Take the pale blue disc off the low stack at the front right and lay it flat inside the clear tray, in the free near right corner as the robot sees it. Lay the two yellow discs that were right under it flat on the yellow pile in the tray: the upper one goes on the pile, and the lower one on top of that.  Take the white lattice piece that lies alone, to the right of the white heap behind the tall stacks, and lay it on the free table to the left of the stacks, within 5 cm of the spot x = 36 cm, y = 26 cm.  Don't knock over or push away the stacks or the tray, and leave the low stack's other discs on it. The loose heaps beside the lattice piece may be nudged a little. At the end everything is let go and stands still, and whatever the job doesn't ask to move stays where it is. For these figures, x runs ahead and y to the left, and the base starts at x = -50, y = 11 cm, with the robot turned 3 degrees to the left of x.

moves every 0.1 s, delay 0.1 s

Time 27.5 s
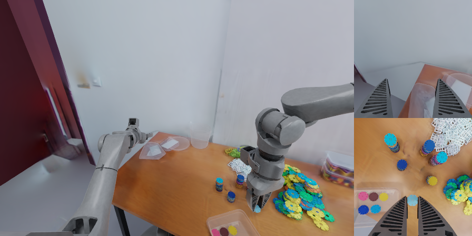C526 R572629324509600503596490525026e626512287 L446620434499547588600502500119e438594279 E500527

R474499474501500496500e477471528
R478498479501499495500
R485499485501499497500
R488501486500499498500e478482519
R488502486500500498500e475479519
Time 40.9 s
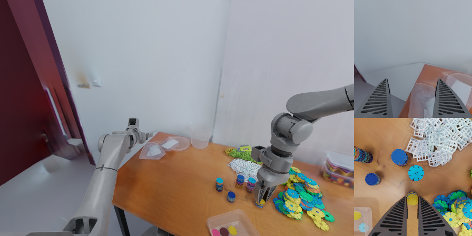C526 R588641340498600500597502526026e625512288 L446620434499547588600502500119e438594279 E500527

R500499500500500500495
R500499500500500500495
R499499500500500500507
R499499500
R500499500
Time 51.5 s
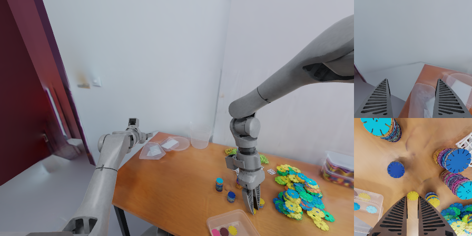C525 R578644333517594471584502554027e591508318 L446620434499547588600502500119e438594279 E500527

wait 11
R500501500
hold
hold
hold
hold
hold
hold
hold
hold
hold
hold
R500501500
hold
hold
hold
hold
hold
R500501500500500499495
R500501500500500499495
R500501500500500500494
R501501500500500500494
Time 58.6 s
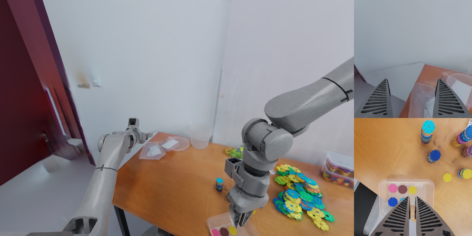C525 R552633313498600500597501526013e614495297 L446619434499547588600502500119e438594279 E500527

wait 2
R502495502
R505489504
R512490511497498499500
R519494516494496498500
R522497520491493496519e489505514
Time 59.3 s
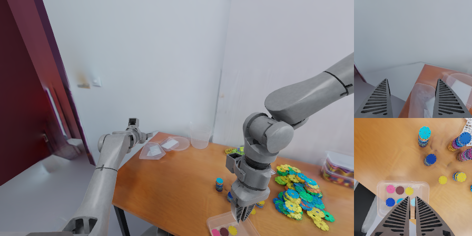C525 R556630317500600498596501529013e613494297 L446620434499547588600502500119e438594279 E500527

R523499519489490495519e482509523
R525502517487489495511
R526502518487488494500
R526502518487489494500
R526502517486489494500
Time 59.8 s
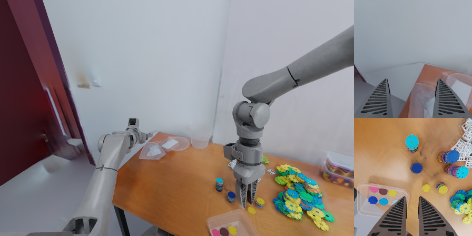C525 R566628329509598483590500544030e605498307 L446619434499547588600502500119e438594279 E500527

R525513511490493496500
R521522503493497497500
R514520499496499499500e491513507
R508518495e492501504
R503515497
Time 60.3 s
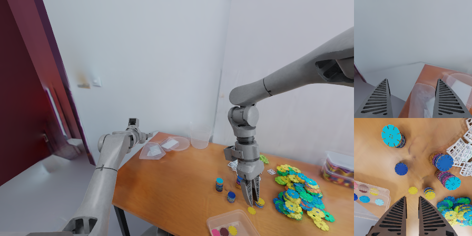C525 R576634335517594471584501554030e596511316 L446619434499547588600502500119e438594279 E500527

R501513497
R503512495
R504507496e494494502
R504506497e492491502
R500504501
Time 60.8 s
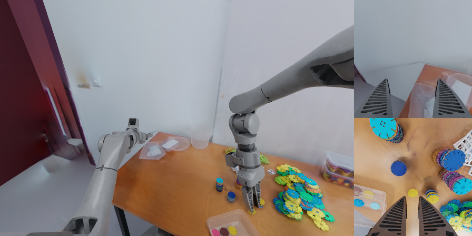C525 R578641333517594471584501554030e594511317 L446619434499547588600502500119e438594279 E500527

R502505499
R503506497
R503505497e495496501
R504504497e493494502
R500502500
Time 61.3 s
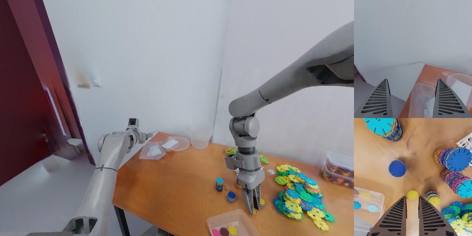C525 R578644333517594471584501554030e593510317 L446619434499547588600502500119e438594279 E500527

hold
hold
R502500499
R502500499
hold
hold
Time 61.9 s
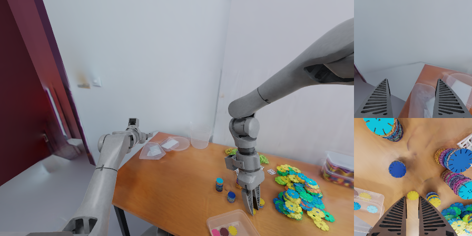C525 R578644333517594471584501554030e592509317 L446619434499547588600502500119e438594279 E500527

hold
R501501500
R502502499
R502501499
R501501499
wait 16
R500501500
hold
hold
hold
hold
hold
hold
R500500500499500501500
hold
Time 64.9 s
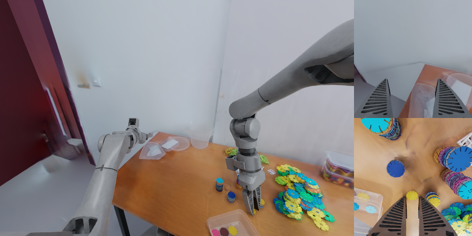C525 R579645333517594471584501554030e592509317 L446619434499547588600502500119e438594279 E500527

hold
hold
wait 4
R500501500501499499500
hold
hold
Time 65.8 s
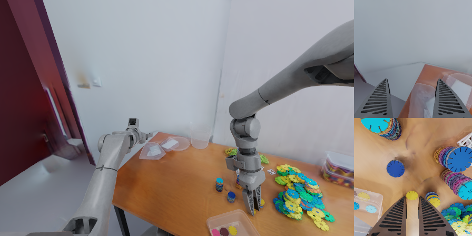C525 R579645333517594471584502555030e592510317 L446619434499547588600502500119e438594279 E500527

hold
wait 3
R500500500500500500495
R500500500500500500495
R499500499500501500490
R499500499500501500490
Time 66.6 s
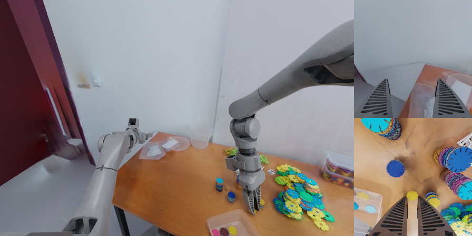C525 R579645333518594471584501555024e592510317 L446619434499547588600502500119e438594279 E500527

R499500499500500500490
R499500499500500500495
R500500499500500500495
R500500499500500500495
R499500499500500500505
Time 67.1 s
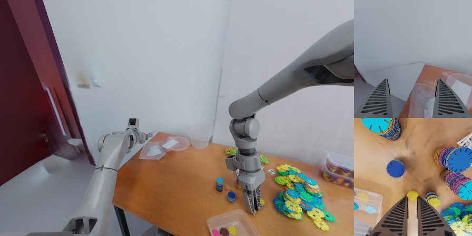C525 R579645333518594471584501555022e592510318 L446619434499547588600502500119e438594279 E500527

hold
hold
R500500499500501500507
hold
hold
R499499499
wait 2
Re495494501
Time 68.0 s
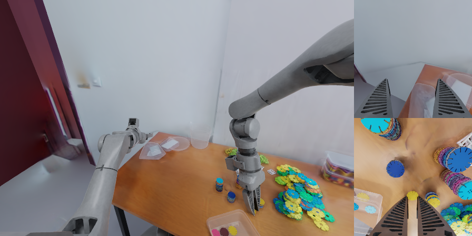C525 R579645333518594471584501555022e592509318 L446619434499547588600502500119e438594279 E500527

Re495494501
R499498500
R499498499
R500498499
R500497499
R500498499
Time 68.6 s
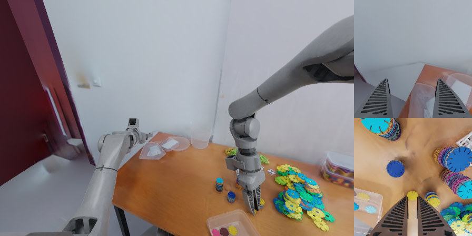C525 R579644333518594472584501554022e591508318 L446619434499547588600502500119e438594279 E500527

hold
hold
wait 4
R500498500
R500497500
hold
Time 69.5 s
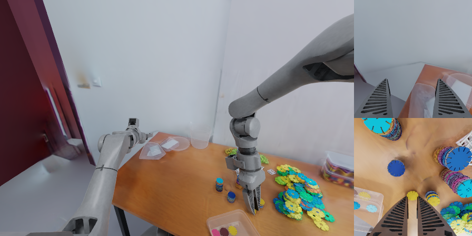C525 R579644333518594471584501554022e591507318 L446619434499547588600502500119e438594279 E500527

hold
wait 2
R500491500
R500483500
R498470499500503501500
R495461498500506501500
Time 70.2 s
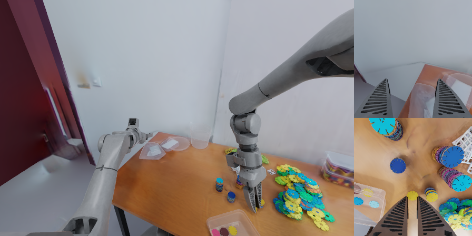C525 R579640333518594471584501554022e591505317 L446619434499547588600502500119e438594279 E500527

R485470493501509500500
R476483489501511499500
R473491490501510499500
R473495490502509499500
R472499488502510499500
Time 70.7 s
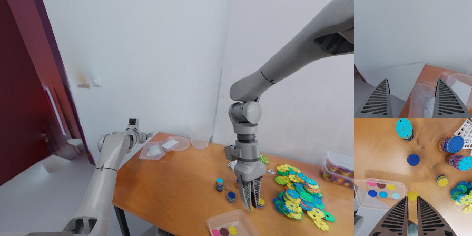C525 R568628325511594467593503538022e588493314 L446619434499547588600502500119e438594279 E500527

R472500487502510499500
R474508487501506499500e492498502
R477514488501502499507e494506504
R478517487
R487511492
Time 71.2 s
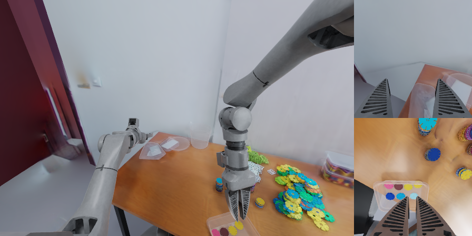C525 R554631317507594467596502527017e583490315 L446619434499547588600502500119e438594279 E500527

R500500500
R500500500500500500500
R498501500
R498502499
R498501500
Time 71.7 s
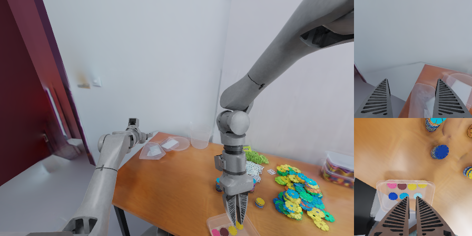C525 R552632315507594466596502527017e579489315 L446619434499547588600502500119e438594279 E500527

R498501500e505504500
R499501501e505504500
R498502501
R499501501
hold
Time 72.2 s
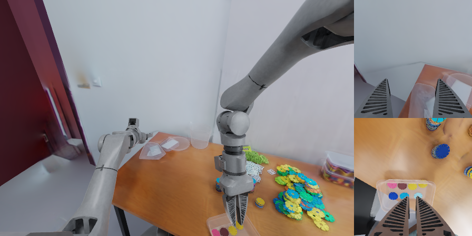C525 R552632315507594466596503527017e580489315 L446619434499547588600502500119e438594279 E500527

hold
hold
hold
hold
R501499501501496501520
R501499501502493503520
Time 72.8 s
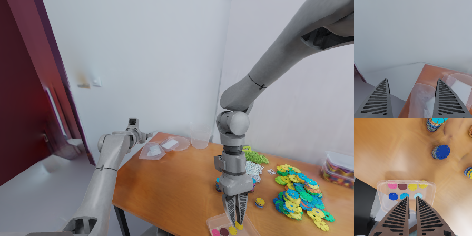C525 R552633315507594467596503528021e581490315 L446619434499547588600502500119e438594279 E500527

R501498501503488505511
R501497502504485506500
R501496501504483507500e528503491
R501497501504483508500e531505490
R504498499504483508500
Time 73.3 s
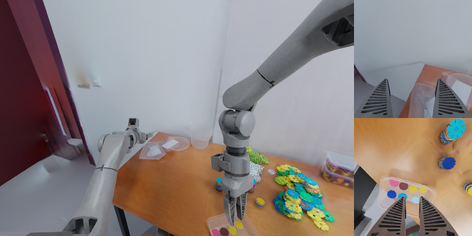C525 R553632317505597474586509551035e588489313 L446619434499547588600502500119e438594279 E500527

R502497498504482508500
R500497501504482508500
R500497501504483508500
R501497500504483508500
R500497500504482508500
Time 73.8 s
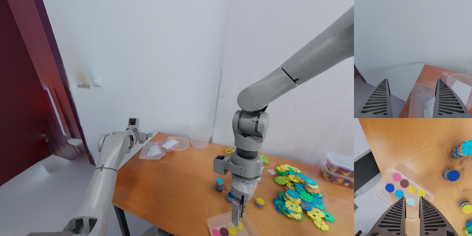C525 R555632318499598482563514576035e600491307 L446619434499547588600502500119e438594279 E500527

R499498501505482508500
R500498501505482508500
R502499499504483507500e526510481
R501499500504483507500e525511480
R501499499504483507500
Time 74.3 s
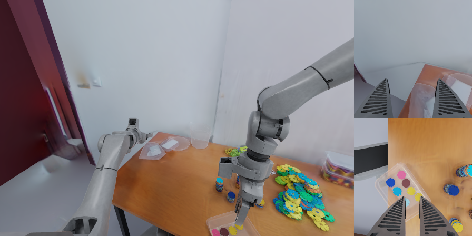C525 R555632320491599489533513593035e612494299 L446619434499547588600502500119e438594279 E500527

R501499499504483508500
R500499500504482508500
R500499501504482508500e523513473
R500499501504482508500e523517472
R500500499504483508500
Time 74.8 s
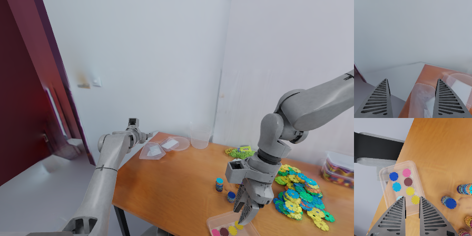C525 R556633322482598492500508600035e622498288 L446619434499547588600502500119e438594279 E500527

R499499500504485507500
R499498502504487506500e514517478
R501500502503491504500e513522480
R500502500501495503500
R501501499500497502500
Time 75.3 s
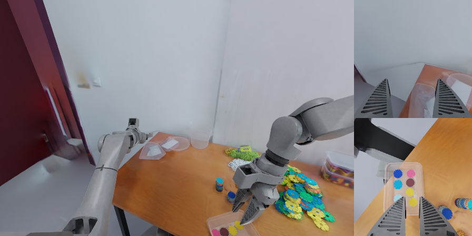C525 R555633323474596492477501597035e629505278 L446619434499547588600502500119e438594279 E500527

R502501498e503506495
R502501500e502505496
R502501501
R504501500
R504501500
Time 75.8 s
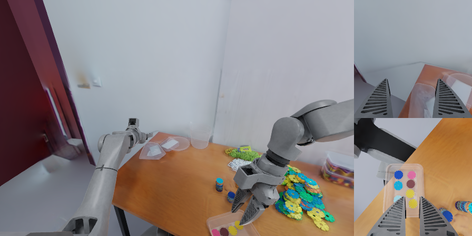C525 R555633322472596491475501597035e630507277 L446619434499547588600502500119e438594279 E500527

R503501500
R502501499
hold
hold
hold
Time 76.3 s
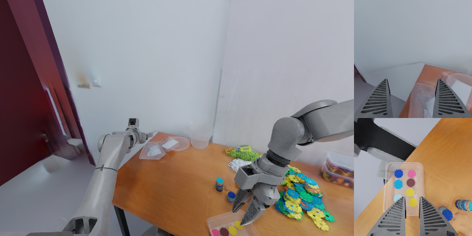C525 R555633323473596492475501597035e630507276 L446619434499547588600502500119e438594279 E500527

hold
R500502499500501500472
R501504499500502500472
R501508499500502500489e504517493
R501512498500501500506e505522493
R499516497500501501506
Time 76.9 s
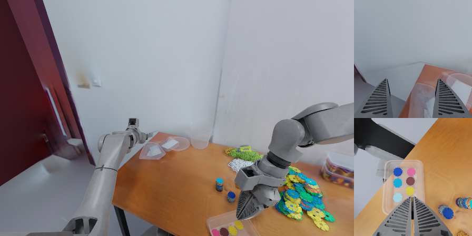C525 R556634323473596493476501597001e631509275 L446619434499547588600502500119e438594279 E500527

R499516497500500501505
R499513500500500500505
R498508501500500500505
R499507500500500500505e501514498
R499506501e502515496
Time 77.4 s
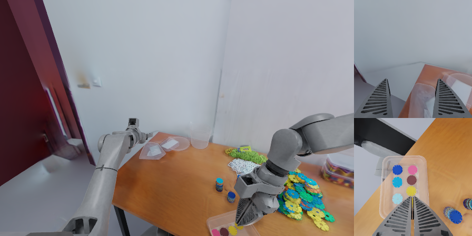C525 R557641322473596493477501597003e631515276 L446619434499547588600502500119e438594279 E500527

R499508497
R498507499
R499507502
R499507501
R498503501
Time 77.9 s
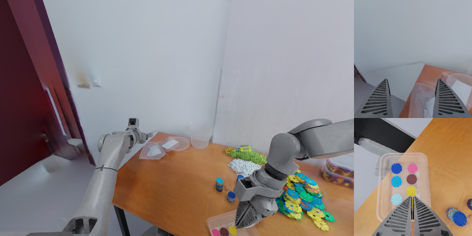C525 R557644322473596492477501597003e631519275 L446619434499547588600502500119e438594279 E500527

R498500502e500505498
R498499503e501505498
hold
hold
hold
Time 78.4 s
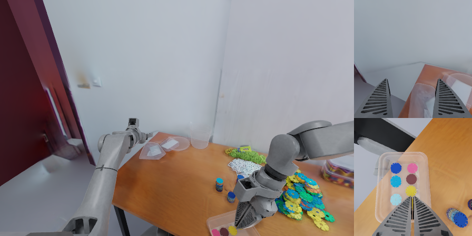C525 R557645322473596492477501597003e631520275 L446619434499547588600502500119e438594279 E500527

hold
hold
R499501500
hold
hold
hold
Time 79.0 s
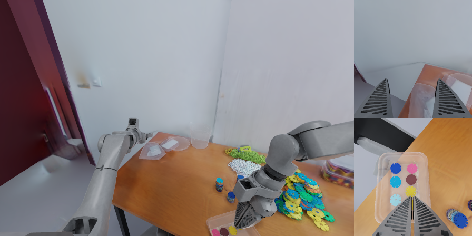C525 R556645322473596493477501597003e631520275 L446619434499547588600502500119e438594279 E500527

hold
hold
hold
hold
hold
R500501499
hold
hold
hold
hold
hold
R500501500
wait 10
R500501500
hold
hold
hold
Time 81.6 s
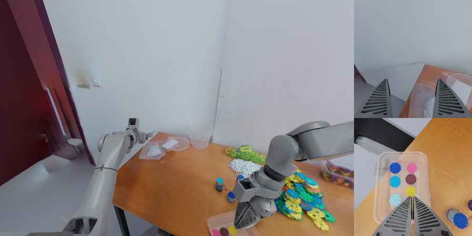C525 R556646322473596493477501597003e631520276 L446619434499547588600502500119e438594279 E500527

hold
hold
R500500497
R500500495
R501501496
R502501499
R503501500
R503501500
R503501501
R502501500
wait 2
